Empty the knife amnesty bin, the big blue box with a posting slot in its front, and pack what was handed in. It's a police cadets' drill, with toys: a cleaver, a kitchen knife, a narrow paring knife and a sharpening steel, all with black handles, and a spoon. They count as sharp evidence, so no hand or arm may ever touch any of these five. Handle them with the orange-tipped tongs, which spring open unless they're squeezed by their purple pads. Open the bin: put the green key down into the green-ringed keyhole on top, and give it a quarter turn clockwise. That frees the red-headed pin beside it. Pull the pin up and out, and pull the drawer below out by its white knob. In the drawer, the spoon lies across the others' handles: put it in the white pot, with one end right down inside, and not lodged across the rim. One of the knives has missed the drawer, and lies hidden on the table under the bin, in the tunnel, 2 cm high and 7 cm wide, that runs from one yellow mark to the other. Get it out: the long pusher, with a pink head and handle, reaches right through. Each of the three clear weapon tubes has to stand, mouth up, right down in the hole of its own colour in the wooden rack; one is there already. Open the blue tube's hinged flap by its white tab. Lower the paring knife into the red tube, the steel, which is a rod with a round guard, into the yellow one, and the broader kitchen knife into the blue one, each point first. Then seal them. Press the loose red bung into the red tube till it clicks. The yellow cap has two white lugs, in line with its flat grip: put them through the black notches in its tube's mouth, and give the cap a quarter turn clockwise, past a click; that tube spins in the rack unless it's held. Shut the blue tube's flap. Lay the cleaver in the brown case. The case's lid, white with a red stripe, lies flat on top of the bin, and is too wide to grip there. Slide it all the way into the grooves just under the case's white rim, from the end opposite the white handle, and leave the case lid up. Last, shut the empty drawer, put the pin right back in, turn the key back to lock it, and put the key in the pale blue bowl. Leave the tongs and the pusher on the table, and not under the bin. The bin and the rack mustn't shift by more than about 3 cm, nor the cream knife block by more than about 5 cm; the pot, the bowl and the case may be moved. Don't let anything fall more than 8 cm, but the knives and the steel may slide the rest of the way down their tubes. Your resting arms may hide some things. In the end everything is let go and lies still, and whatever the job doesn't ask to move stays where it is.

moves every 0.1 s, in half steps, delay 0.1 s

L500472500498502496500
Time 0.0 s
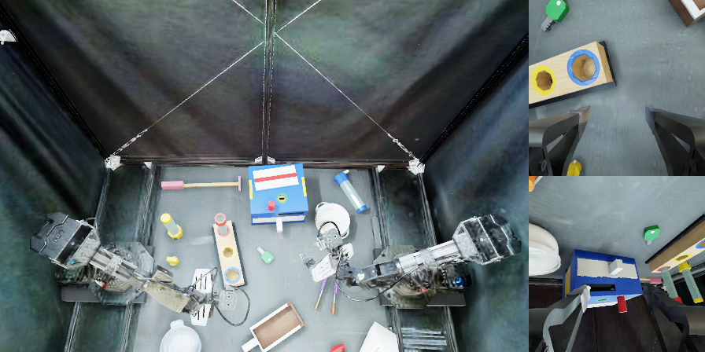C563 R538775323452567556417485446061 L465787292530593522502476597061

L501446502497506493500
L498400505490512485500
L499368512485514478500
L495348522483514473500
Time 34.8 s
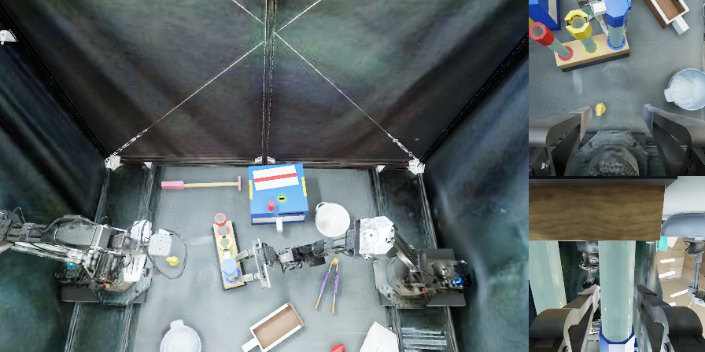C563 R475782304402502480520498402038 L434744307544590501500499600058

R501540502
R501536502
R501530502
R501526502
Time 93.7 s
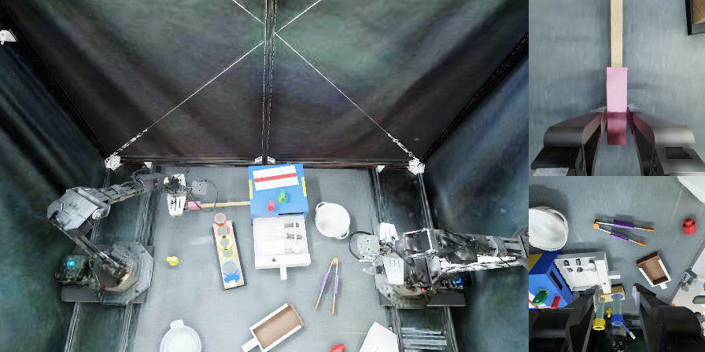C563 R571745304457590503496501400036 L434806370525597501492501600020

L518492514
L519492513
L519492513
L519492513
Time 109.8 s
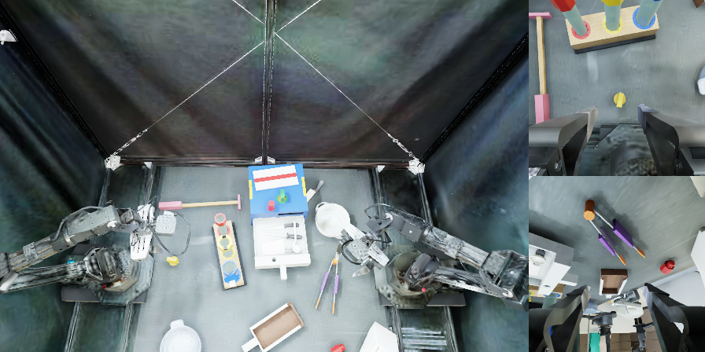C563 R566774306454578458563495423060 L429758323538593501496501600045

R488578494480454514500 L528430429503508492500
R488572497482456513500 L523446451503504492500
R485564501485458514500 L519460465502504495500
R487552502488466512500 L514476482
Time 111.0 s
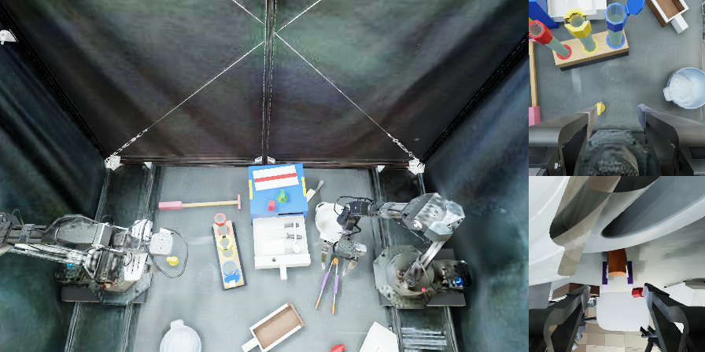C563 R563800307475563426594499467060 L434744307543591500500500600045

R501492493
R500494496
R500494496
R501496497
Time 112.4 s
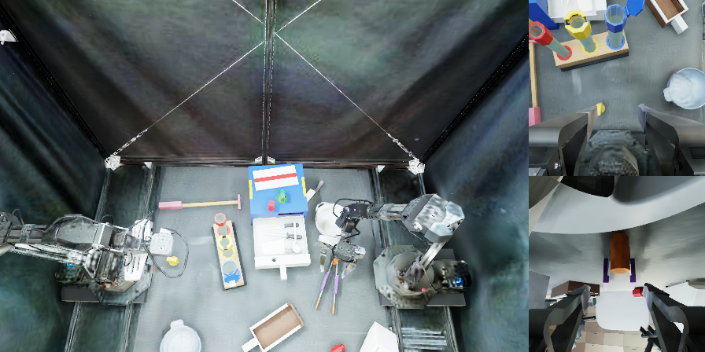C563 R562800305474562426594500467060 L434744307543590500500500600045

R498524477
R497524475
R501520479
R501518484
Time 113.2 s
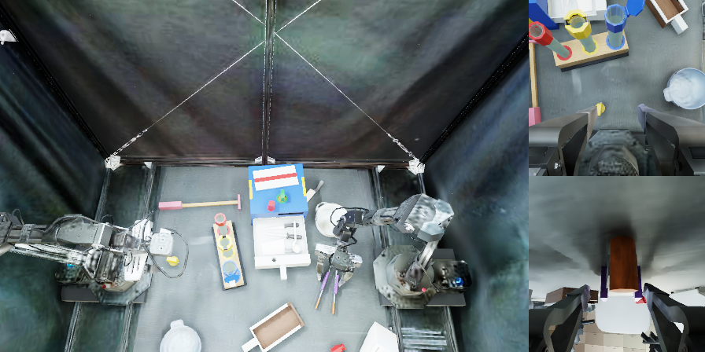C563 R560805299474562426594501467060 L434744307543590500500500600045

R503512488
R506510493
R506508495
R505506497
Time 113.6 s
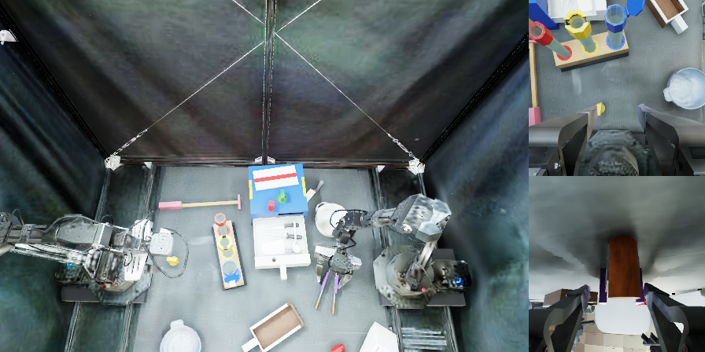C563 R559806298474562426594500467060 L434744307543590500500500600045

R505506497
R506506495
R507506497
R504504498
hold
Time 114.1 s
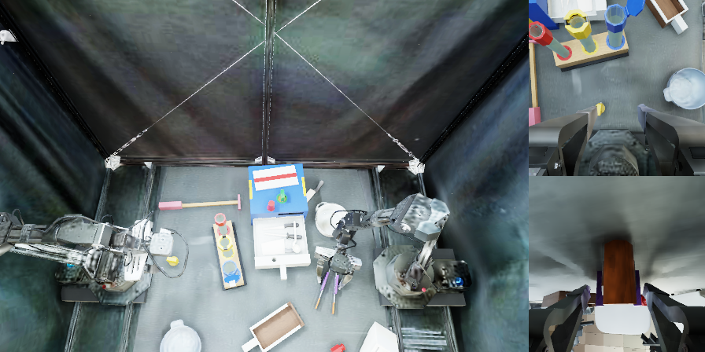C563 R560806297475562426594499467060 L434744307543590500500500600045

hold
hold
R500500500501500502473
R500500500501500502473
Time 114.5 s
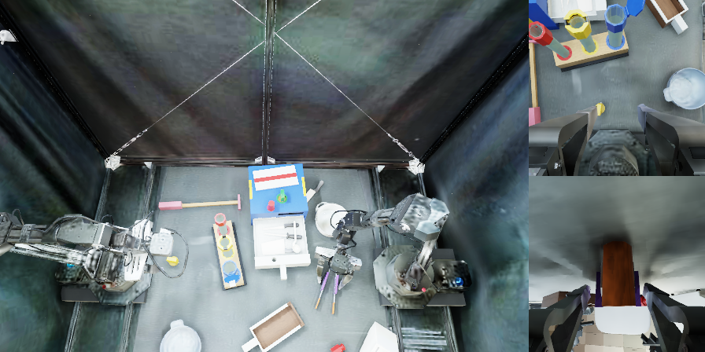C563 R560807297475562426595499467055 L434744307543590500500500600045

R500500500500500500484
hold
hold
hold
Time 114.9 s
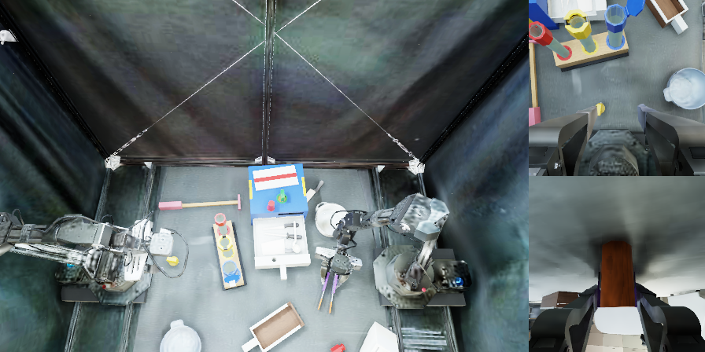C563 R560807297475562426595500468037 L434744307543590500500500600045

hold
R498472501
R498446501
R495416504513498500500
R494400507526498499500
R487392515544494499500
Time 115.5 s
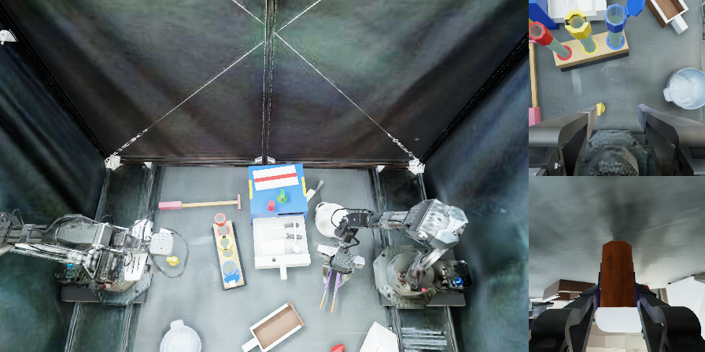C563 R561797297476565428594497466036 L434744307543590500500500600045

R481392520555492498500
R473396528562490499500
R469400532564490500500
R462408540566492500500
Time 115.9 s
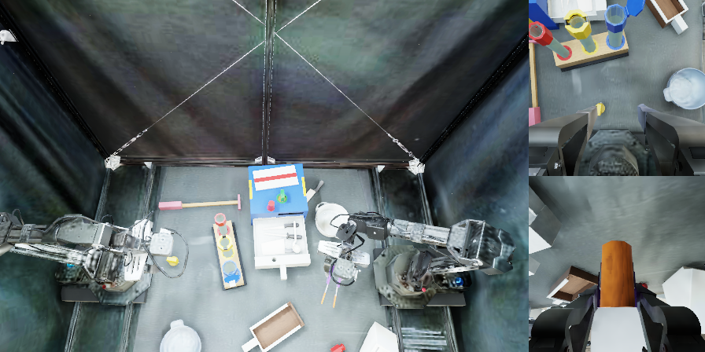C563 R559781300483585451595502470036 L434744307543590500500500600045

R458414542568492499500
R454422544566492500500
R453426545566492500500
R451438546566492500500
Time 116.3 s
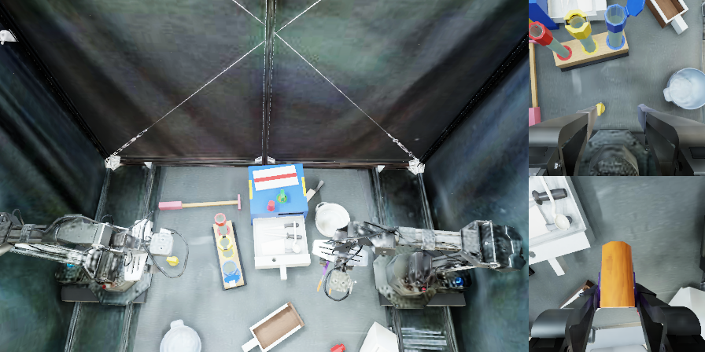C563 R555768308489599487597507476036 L434744307543590500500500600045

R449448546565492498500
R447458547565492498500
R447464547565494498500
R446472545565494498500
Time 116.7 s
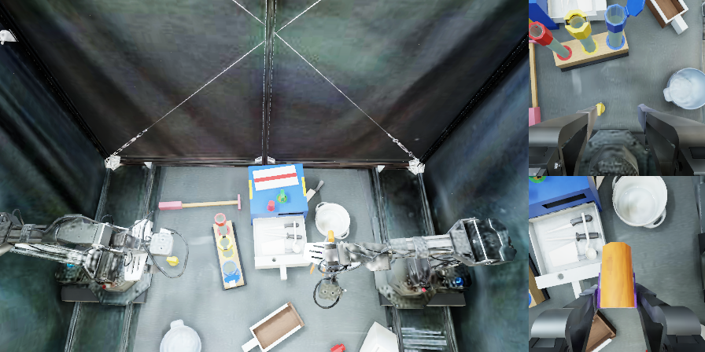C563 R549762316494596526598510484036 L434744307543590500500500600045

R447476543565494498500
R449484542565494498500
R451490541565492498500
R455498537564492496500
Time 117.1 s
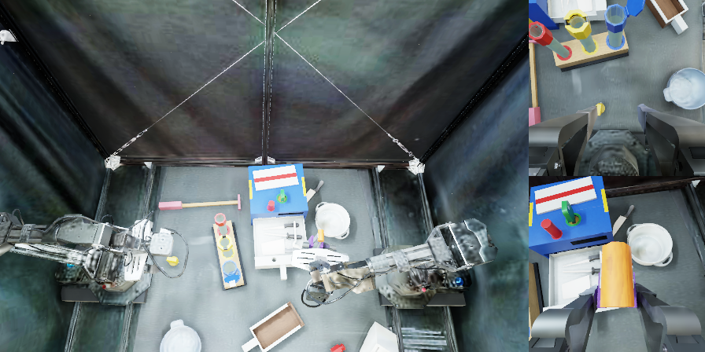C563 R543760323498582557599510490036 L434744307543590500500500600045

R456504534564492496500
R465514530564492494500
R468518526564492494500
R475520521557492495500
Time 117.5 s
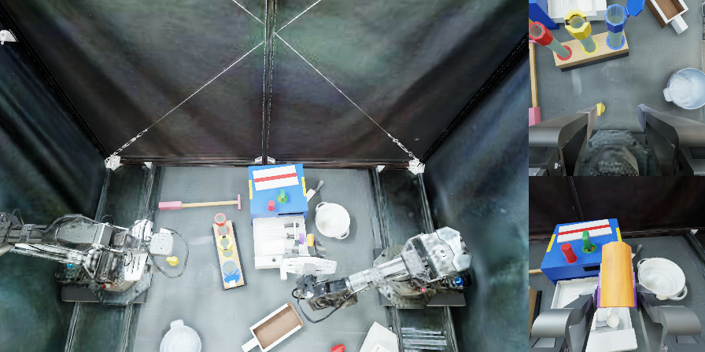C563 R537763331499550586600507498036 L434744307543590500500500600045

R478518515551492496500
R484526508537494498500
R487534506526494499500
R490534502513496500500
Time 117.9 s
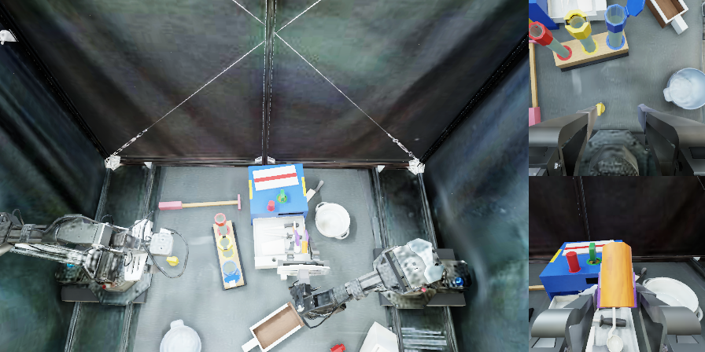C563 R534768333498525597600503501036 L434744307543590500500500600045

R492532502507496501500
R493516499
R493504499
R493496499
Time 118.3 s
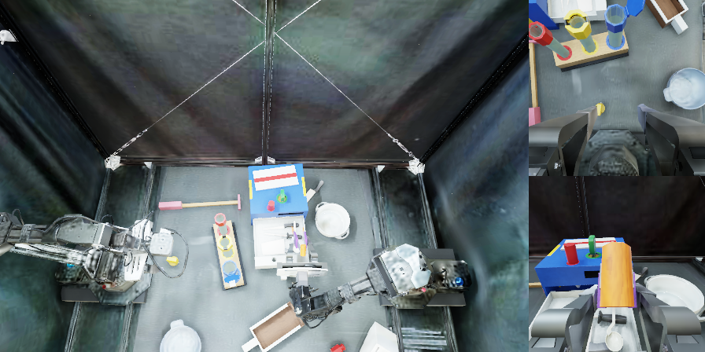C563 R534773334498521598600502502036 L434744307543590500500500600045

R493494499
R493494499
R493494499
R493496499
R496496500
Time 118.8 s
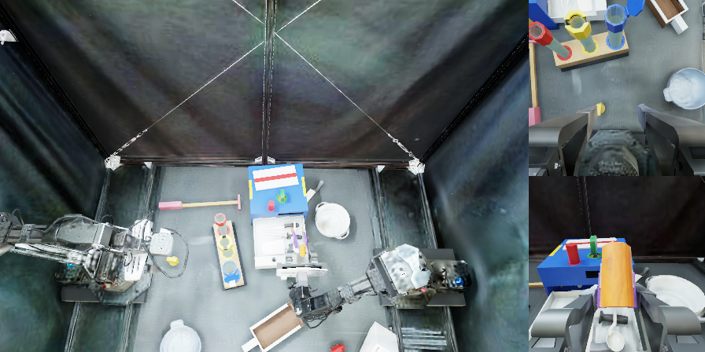C563 R534773334497521598600502503036 L434744307543590500500500600045

R498496501
hold
hold
R499508498
R498518501
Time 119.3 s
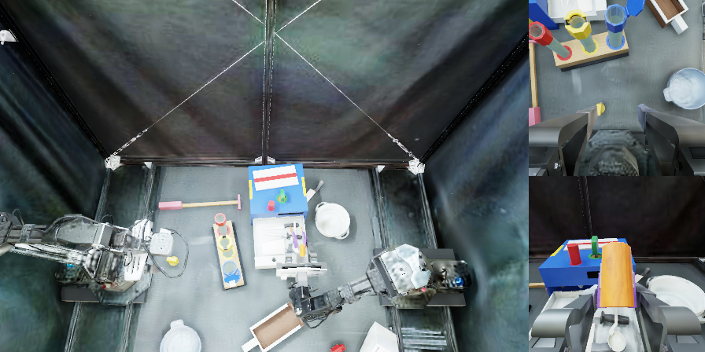C563 R533773334496521598600503504036 L434744307543590500500500600045

R498522501
R497518499
R500516500
R500518500
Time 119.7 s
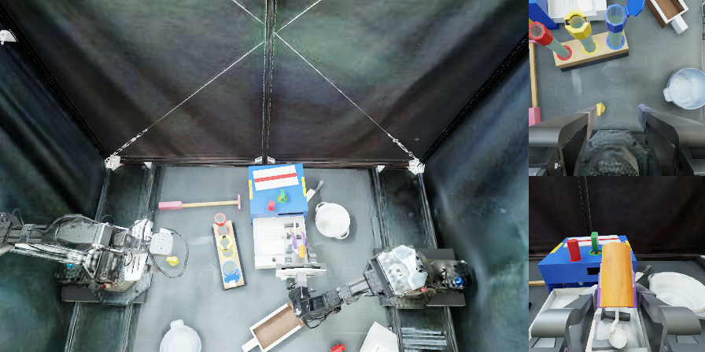C563 R533776334496521598600504504036 L434744307543590500500500600045

R498520501501498497500
R498522501
R500516500
R503510501
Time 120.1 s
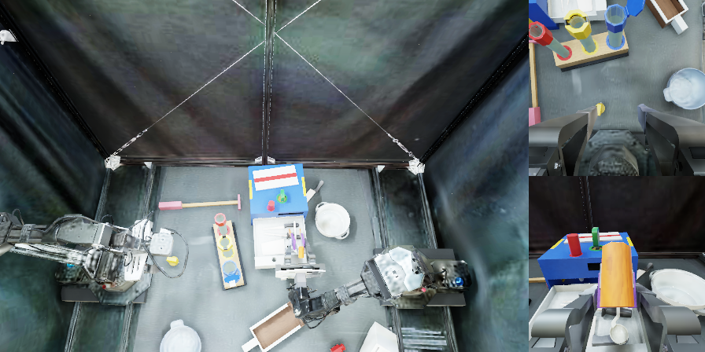C563 R533778334495521598600504504036 L434744307543590500500500600045

R503506501
R503506501
R503506501
R503506501
R503504501
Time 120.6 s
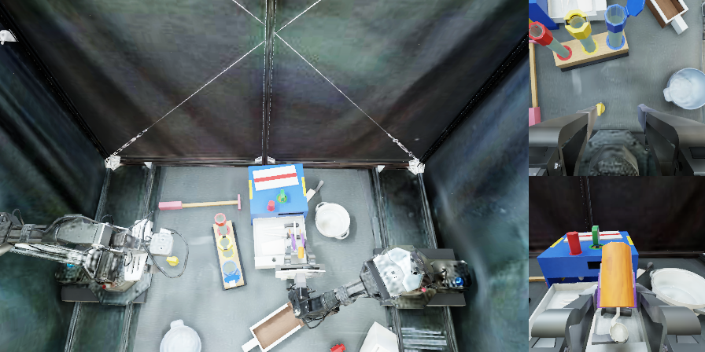C563 R533779334495521598600503505036 L434744307543590500500500600045

hold
hold
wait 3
R500500500500500500464
R500500500500500500464
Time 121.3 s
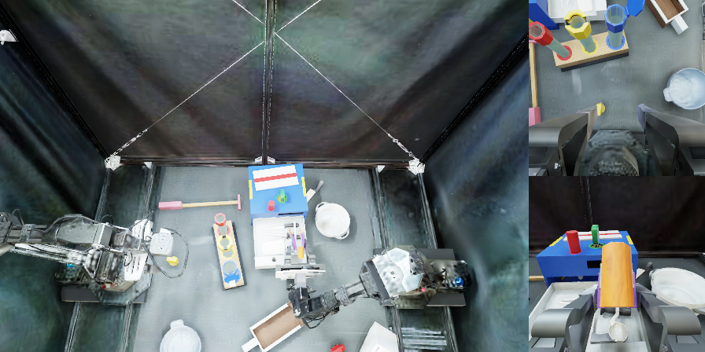C563 R533779334495520598600503505030 L434744307543590500500500600045

R500500500500500500478
R500500500500500500479
R500500500500500500479
R500500500500500500479
R500474500
R500450500
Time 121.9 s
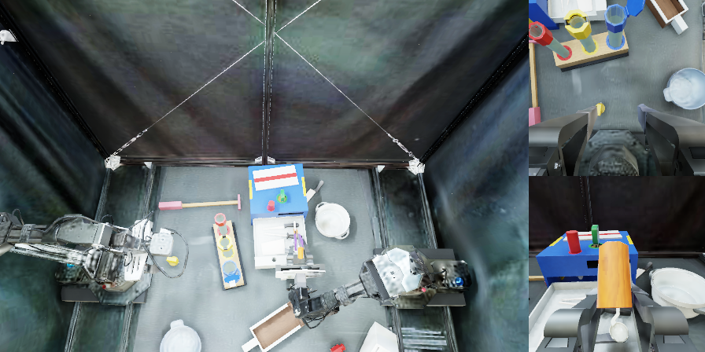C563 R533779334495520598600502505023 L434744307543590500500500600045

R501424502496500502490
R501410502495500504490
R508404507486502504490
R514404511480502505490
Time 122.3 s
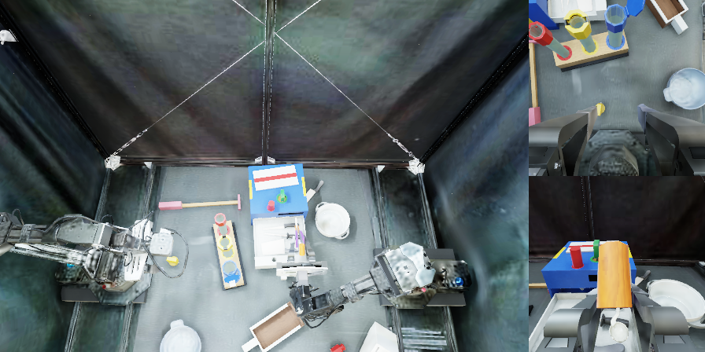C563 R533771334495521598600501505023 L434744307543590500500500600045

R529406524472502507490
R542410538466504507490
R568424559458504505490
R586438574451504503490
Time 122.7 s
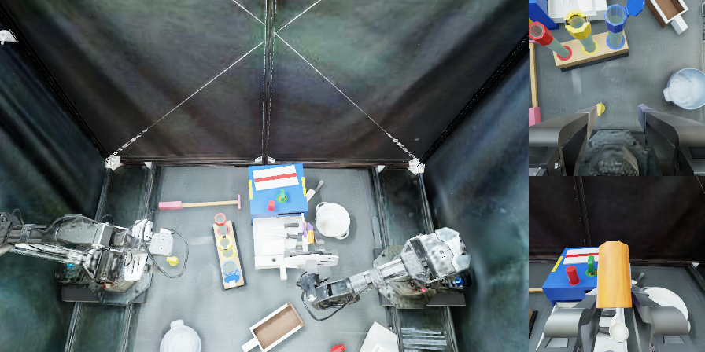C563 R539754337495538592600502505023 L434744307543590500500500600045

R600468581446506503490
R607494584444506504490
R594528573447504505490
R578550561450504506490
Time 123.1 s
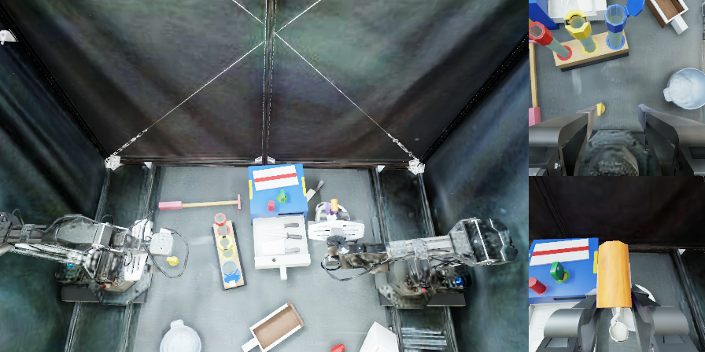C563 R557750351497566575600502502023 L434744307543590500500500600045

R549564539458504505490
R529566524467504505490
R511556510482502504490
R502544504491500504490
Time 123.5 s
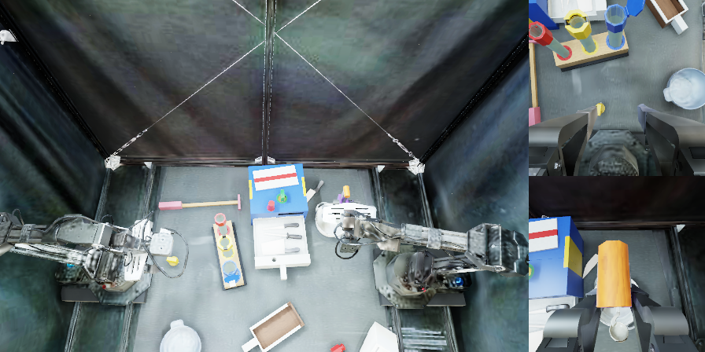C563 R566761357498581558600503499022 L434744307543590500500500600045

R496526502
R497514504
R498504505
R498502505
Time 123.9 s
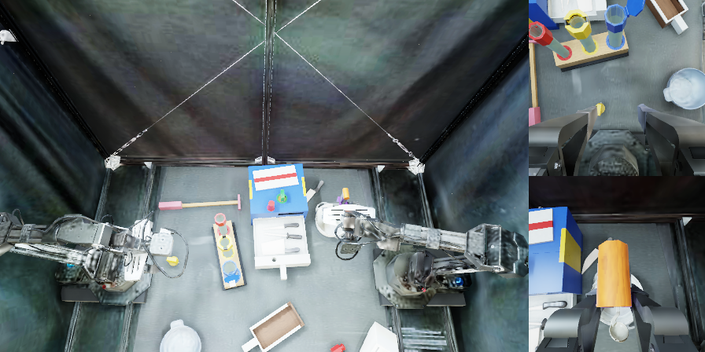C563 R567765357496583556600504500022 L434744307543590500500500600045

R498502505
R498502505
R495500504
R496500502
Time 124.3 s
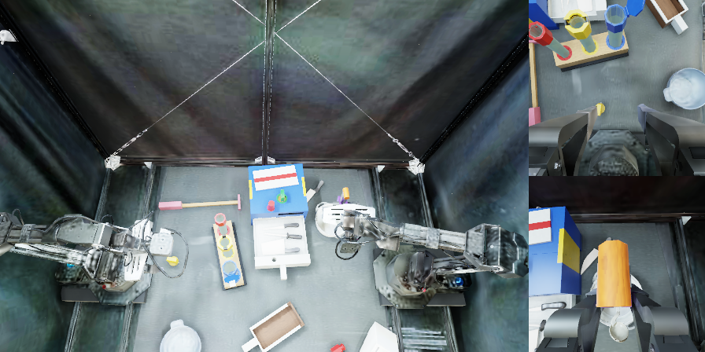C563 R567766357497583556600504499022 L434744307543590500500500600045

hold
R496498502
R496496502
R496496500
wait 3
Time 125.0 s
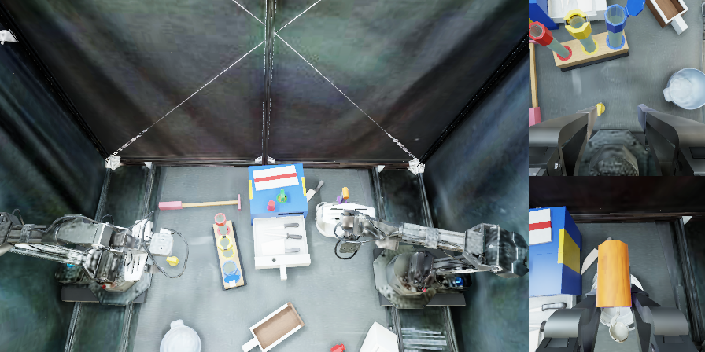C563 R566766358497583556600504499022 L434744307543590500500500600045

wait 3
R503512501
R503522501499502503490
R504538500
R509550500
R512538501
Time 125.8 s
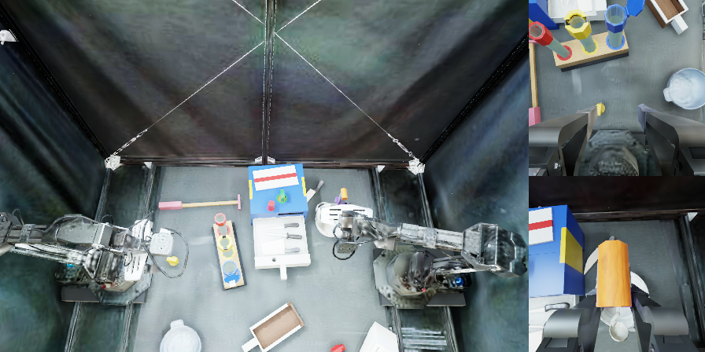C563 R565768358495583556600507499022 L434744307543590500500500600045

R512534501
R512534501
R512534501
R513530500
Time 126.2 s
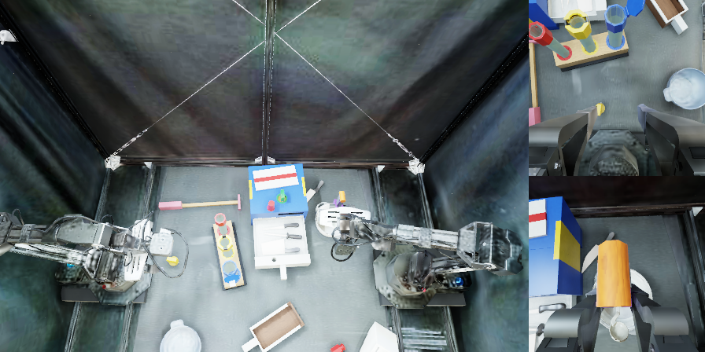C563 R565774358495583555600507499022 L434744307543590500500500600045

R513526498
R513526500
R511526499
R513528500
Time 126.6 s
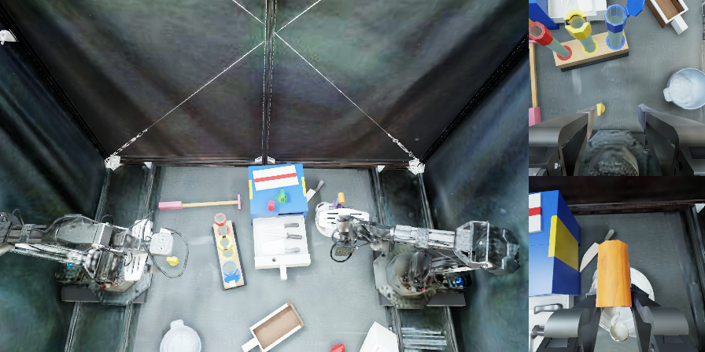C563 R565777358495583556600507499022 L434744307543590500500500600045

R513524500
R513516498
R513512498
R513510500
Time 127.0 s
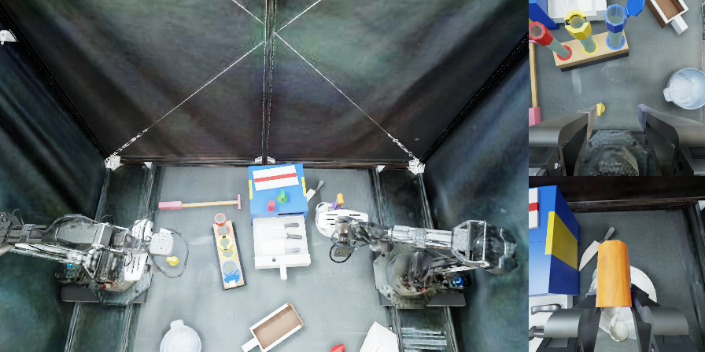C563 R565779358495583556600507499022 L434744307543590500500500600045

R513510498
R513510498
R511506499
R507504501
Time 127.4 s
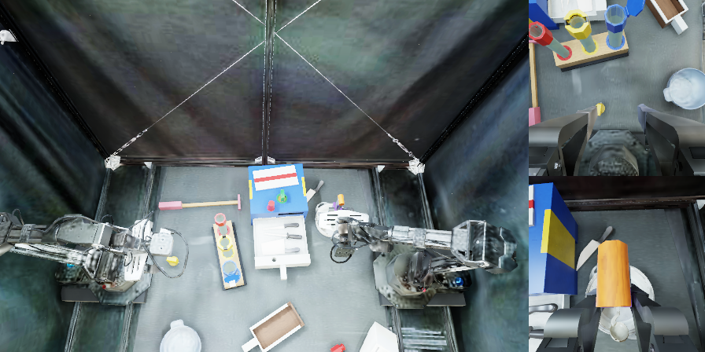C563 R566780358496583555600506499022 L434744307543590500500500600045

R504502500
hold
hold
hold
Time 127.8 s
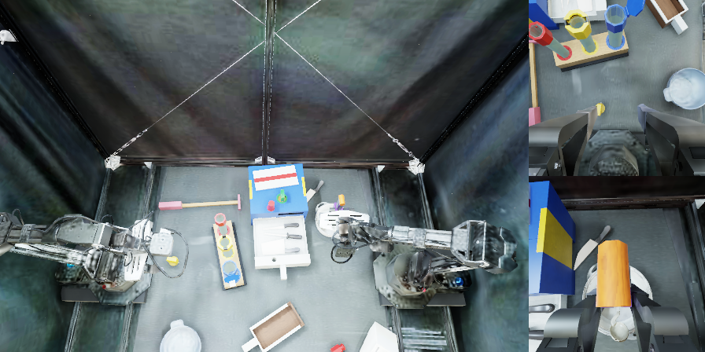C563 R567781358496583555600506498022 L434744307543590500500500600045

hold
R500500500500500500514
R500500500500500500512
R500500500500500500509
hold
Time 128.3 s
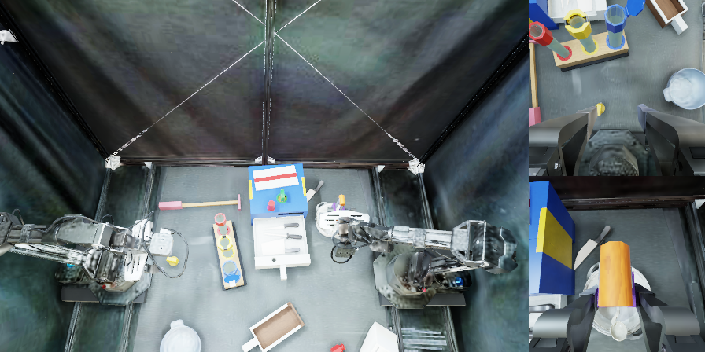C563 R567781358496583555600505498035 L434744307543590500500500600045

hold
hold
R500472500
R500444500
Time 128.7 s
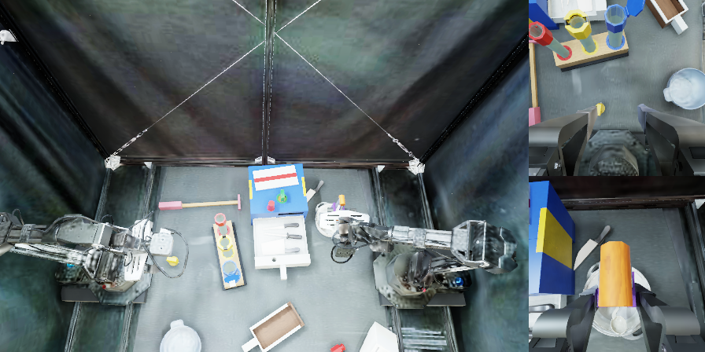C563 R567780358497583555600505498035 L434744307543590500500500600045

R493418508500504504500
R489404514496508506500
R489422536491516509500
R488440554485526511500
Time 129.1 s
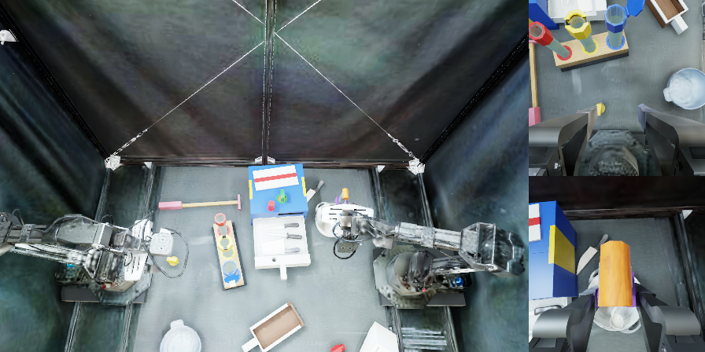C563 R567769359499584554600504495035 L434744307543590500500500600045

R487466593479536512500
R482482621476542514500
R481504637476546514500
R480520640476546514500
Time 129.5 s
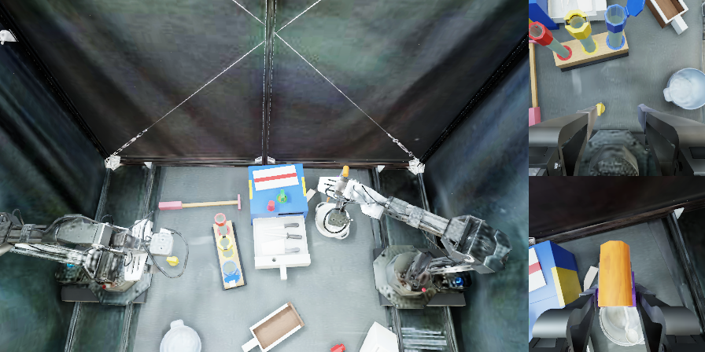C563 R567765375505591542596507472035 L434744307543590500500500600045

R478540621476542514500
R480552607478538515500
R484558574485528511500
R486560549491520509500
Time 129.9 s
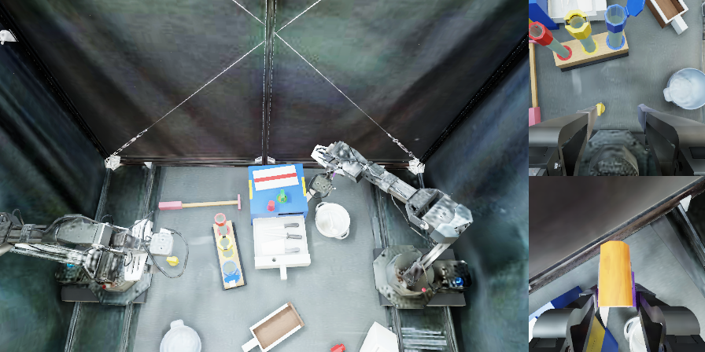C563 R565773393509596527586507449035 L434744307543590500500500600045

R485546525497510508500
R484532512501502506500
R488512508
R492504502
